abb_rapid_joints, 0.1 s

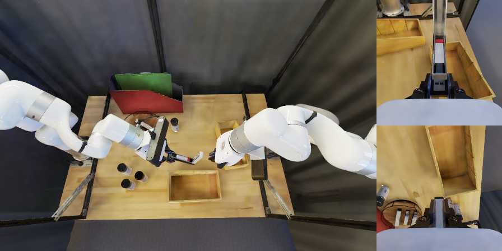R joints 128 59 -132 55 46 80 179, -160 -160 363, -1 36 -93, -97 21 9, 9. L joints -29 -11 13 38 -11 2 7, -132 6 275, -21 -67 -71, -97 21 9, 23. Camera -328 -60 1002, 43 -1 -90, -4 -100 0
T_ROB_R: MoveAbsJ [127.8,58.6,-132.0,54.6,45.9,79.7,179.2], vmax, fine, tool0;
T_ROB_R: g_MoveTo 8.8;
T_ROB_L: MoveAbsJ [-28.6,-11.1,12.7,37.8,-11.0,2.2,6.7], vmax, fine, tool0;
T_ROB_L: g_MoveTo 22.6;

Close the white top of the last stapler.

T_ROB_R: MoveAbsJ [128.1,59.0,-131.8,53.8,46.1,79.5,179.0], vmax, fine, tool0;
T_ROB_R: g_MoveTo 7.8;
T_ROB_L: g_MoveTo 0.0;
